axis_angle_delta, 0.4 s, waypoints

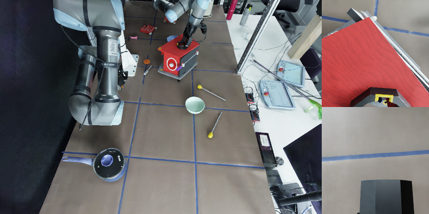R 47 -279 86, -2 -20 -98, -100 10 0, 66. L 499 -32 255, -27 -6 -96, 15 -99 2, 88. Camera 404 -1125 1024, -3 57 -82, 100 7 1

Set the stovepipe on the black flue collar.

right position: 0.0 0.0 0.0; rotation: 0.16 -0.32 0.94 0.1; gripper: 2.5
left position: -3.2 0.1 -0.1; rotation: 0.88 0.33 0.34 0.2
